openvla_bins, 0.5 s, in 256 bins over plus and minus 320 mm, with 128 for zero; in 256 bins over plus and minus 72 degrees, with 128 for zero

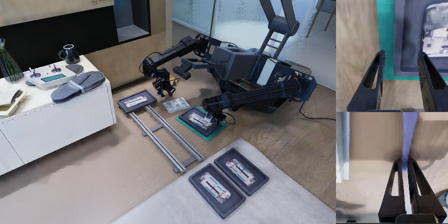R 17 -135 1684, 22 58 79, -69 -48 54, 7. L 296 70 1358, 0 75 66, -69 -48 55, 33. Camera 1024, 0 -75 -66

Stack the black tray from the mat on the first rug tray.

128 128 128 128 128 128 0 129 138 139 129 126 127 85
